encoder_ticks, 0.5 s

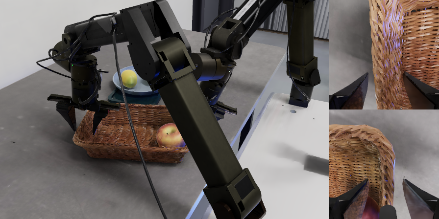R joints 64 109 76 -41 15 129, 216 43 56, 31 12 -94, -87 -36 -34, 45. L joints -16 128 109 -65 -6 51, 444 193 54, 9 6 -99, -92 -38 -10, 46. Camera -61 705 545, 40 -75 -53, -88 -48 1
2779,3283,2908,1577,2223,3521,45,1872,3509,3293,1308,1983,2634,46

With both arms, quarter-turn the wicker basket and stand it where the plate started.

2779,3283,2906,1579,2216,3516,45,1873,3510,3293,1310,1983,2634,45
